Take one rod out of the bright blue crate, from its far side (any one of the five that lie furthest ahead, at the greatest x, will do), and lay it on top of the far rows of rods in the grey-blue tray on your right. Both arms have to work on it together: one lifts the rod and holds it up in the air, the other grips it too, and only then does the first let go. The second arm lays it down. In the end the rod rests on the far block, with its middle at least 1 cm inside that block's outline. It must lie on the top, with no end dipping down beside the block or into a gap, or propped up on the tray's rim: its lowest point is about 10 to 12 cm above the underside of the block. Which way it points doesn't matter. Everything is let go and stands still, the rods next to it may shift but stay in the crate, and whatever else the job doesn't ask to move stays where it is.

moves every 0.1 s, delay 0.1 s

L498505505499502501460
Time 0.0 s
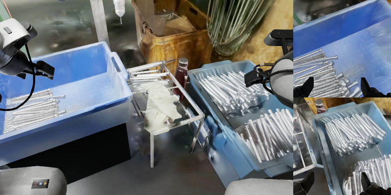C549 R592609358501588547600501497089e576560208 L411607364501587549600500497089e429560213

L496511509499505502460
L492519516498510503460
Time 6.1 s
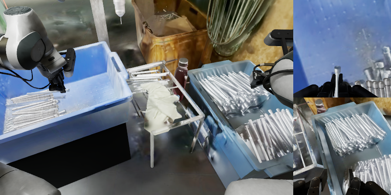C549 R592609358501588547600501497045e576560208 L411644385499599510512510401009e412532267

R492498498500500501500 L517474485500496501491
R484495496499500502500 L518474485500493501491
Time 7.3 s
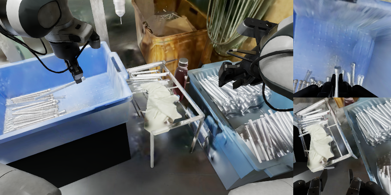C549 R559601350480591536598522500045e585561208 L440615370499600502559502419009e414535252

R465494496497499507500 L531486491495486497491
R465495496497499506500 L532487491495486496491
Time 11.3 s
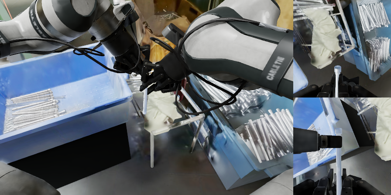C549 R498603346440579514580560498017e593544231 L500602362552585499585448498009e417535252

R500500500500500500489
R499500500500500500491
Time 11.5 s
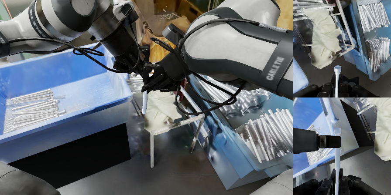C549 R498603346441579514580560498010e593544231 L500602362552585499585448498009e417535252

R499500500500500500491
R499500500500500500491 L500500500500500500540
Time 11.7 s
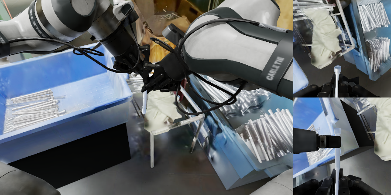C549 R498603346441579514580560498010e593544231 L500602362552585499585448498009e417535252

L500500500500500500540
L496495500500500500540
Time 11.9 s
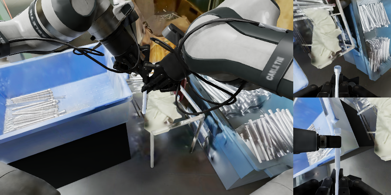C549 R498603346440579514580560498010e593544231 L500602362552585499585448498015e417535252

L491490501500500500530
R509501503 L484482500500500501522
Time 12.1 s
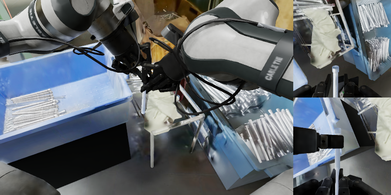C549 R497603346440579514580560498010e593543231 L499601362553585499585447498033e417535252

R517502506 L480479499500501501513
R527504509 L477478497
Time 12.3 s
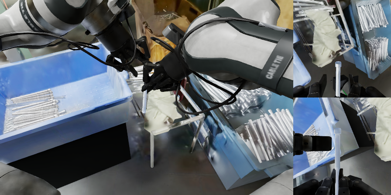C549 R500603348440579514580560497010e593544231 L495595361552585499585448497051e416535250

R531505510 L476480496
R532506511501498498491 L477483496
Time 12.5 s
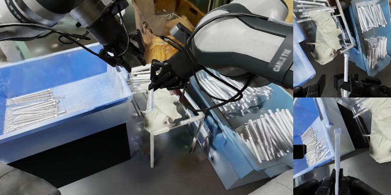C549 R505604350440579514580560497010e593544231 L492592361553585498585447497051e416536249

R532506512501496496491 L479485496
R531506513501495495491 L484491498
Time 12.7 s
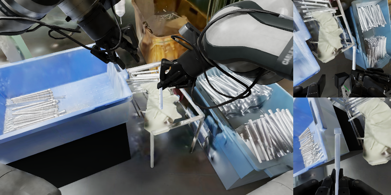C549 R512605352441580514581559499010e593543231 L488588360553585498585447497051e415537247

R531506514501495494491 L488494498
R530507514501495494491 L490496499
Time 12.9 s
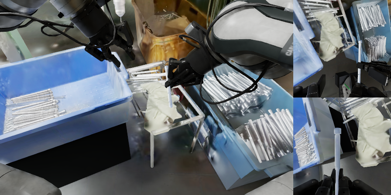C549 R520607356445582512583555504010e592542234 L485586359553585498585447497051e414537246

R530506513501495495491 L489495499
R531507515500495495491 L492497499
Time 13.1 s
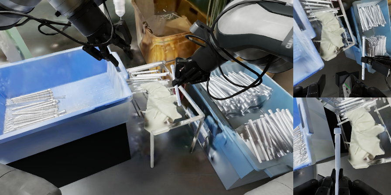C549 R524608359447584512585553506010e591541235 L484585359553585498585447497051e414537245

R531507515501495495491 L496499500
R530507515501495494491 L498501500
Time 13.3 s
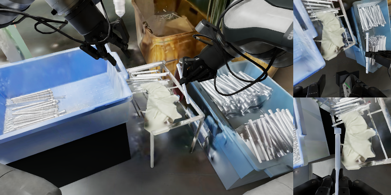C549 R531610362450586511586550510010e590539238 L483584358553585498585447497051e414538245

R530508514501495495491 L498501501
R530508514500495495491 L498501501
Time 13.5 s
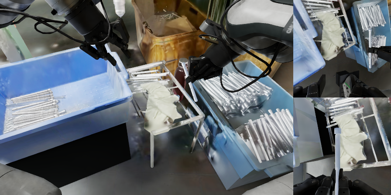C549 R537611365453588510588546513010e590538241 L483584358553585498585447497051e414538245

R529508515501496495491 L498501501
R529508515501495494491
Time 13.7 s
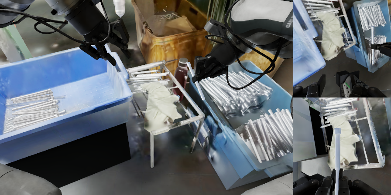C549 R545614370456589509589542517010e589536245 L482584358552585498585448497051e414538245

R529509515501495494491
R530510516501495495491
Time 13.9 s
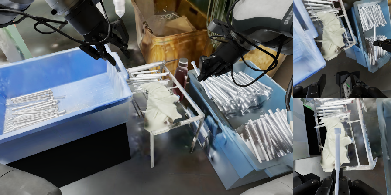C549 R549615372459591509590539520010e588535248 L482584358552585498585448497051e414538245

R529509516501495495491
R529509516501496495491
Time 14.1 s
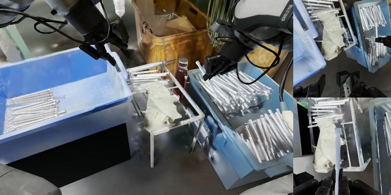C549 R555617376462592508590535524010e587534252 L482584359552585498585448497051e414538245

R528510517501496494491
R528511517501495494491
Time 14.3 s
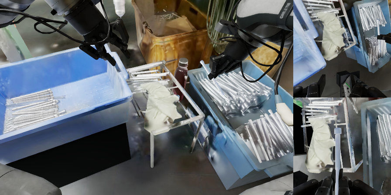C549 R561619379465593508591532527010e587533256 L482584359552585498585448497051e414538245

R528511516501495495491
R528511516501495495491
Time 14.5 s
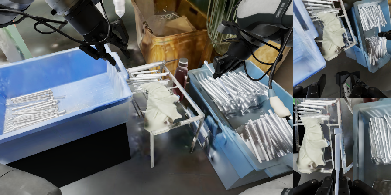C549 R567622383469595508591528530010e586533260 L482584359552585498585448497051e414538245

R528512517501495495491
R527512517501496494491
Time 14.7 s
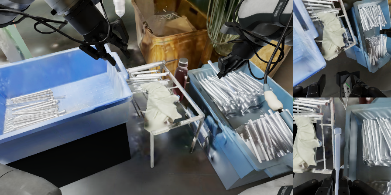C549 R572624387472596508591524534010e585532265 L482584359552585498585448497051e414538245

R527512517501496494491
R527513516501495495491
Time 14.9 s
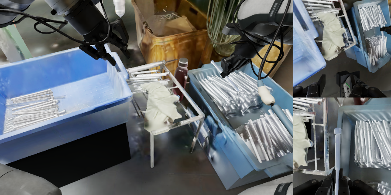C549 R579628391477597508591519538010e584532271 L482584359552585498585448497051e414538245

R527514517501495495491
R527515517501495495491
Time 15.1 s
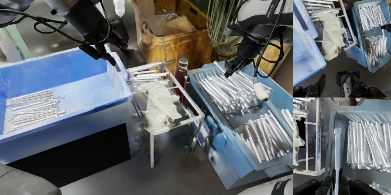C549 R585631395480598508590515541010e583532275 L482584359552585498585448497051e414538245

R525515516501495495491
R525516516501496495491
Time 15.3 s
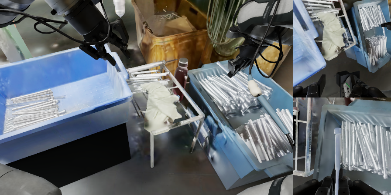C549 R589633398482598508589513544010e582532279 L482584359552585498585448497051e414538245

R526517516502496494491
R525518516501495494491
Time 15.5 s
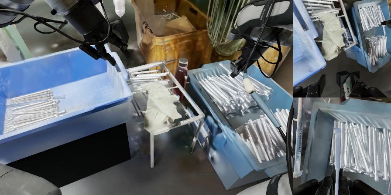C549 R594637401486599509588509547010e581533284 L482584359552585498585448497051e414538245

R524518515501495495491
R524519516501496496491
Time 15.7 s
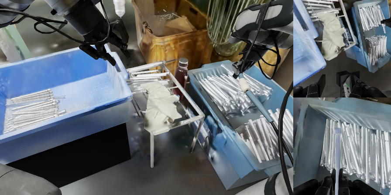C549 R600642406490599509586504551010e580534290 L482584359552585498585448497051e414538245

R522520516501497497491
R520522514
